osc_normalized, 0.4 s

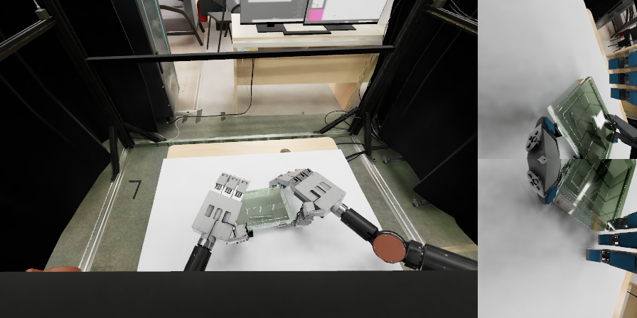R 459 -185 25, -4 5 -100, -100 -6 4, 101, tips -99 -41 148, -153 -187 136, -111 -185 140, -62 -169 138. L 413 15 53, 18 3 -98, 97 18 18, 138, tips -103 38 147, -154 200 130, -123 215 130, -92 230 129. Base. Head 0 50. Camera 129 -1 701, 64 1 -77, 0 -100 -1

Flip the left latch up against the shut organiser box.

[0.000, 0.000, 0.000, 0.000, 0.000, 0.000, -0.34, 0.000, 0.000, 0.000, 0.000, 0.000, 0.000, 0.000, 0.000, 0.000, 0.000, 0.000, 0.000, 0.003, 0.001, -0.027, 0.000, 0.000, 0.000, -0.91, 0.000, 0.000, 0.000, 0.000, 0.000, 0.000, 0.000, 0.000, 0.000, 0.000, 0.000, 0.000, 0.000, 0.000, 0.000, 0.000, 0.000]
